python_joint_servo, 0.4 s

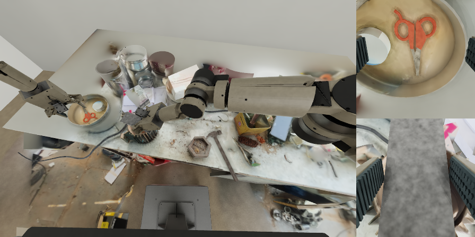R joints 18 117 153 43 -80 23 0, 520 177 133, 24 67 -71, 94 -34 0, 54. L joints -27 52 -20 -76 109 -105 -74, 575 482 113, 16 14 -98, -65 76 0, 75. Base. Head 0 62. Camera 303 2 572, 47 0 -88, 2 -100 1
right.servo_j([0.318, 2.036, 2.672, 0.751, -1.389, 0.403, -0.005])
right.gripper.move(0.054)
left.servo_j([-0.469, 0.915, -0.352, -1.318, 1.894, -1.835, -1.283])
left.gripper.move(0.075)
base.move(0.000, 0.000, 0.000)
head.move(-0.002, 1.083)

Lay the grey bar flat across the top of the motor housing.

right.servo_j([0.308, 2.036, 2.665, 0.748, -1.386, 0.396, -0.009])
right.gripper.move(0.013)
head.move(0.000, 1.083)
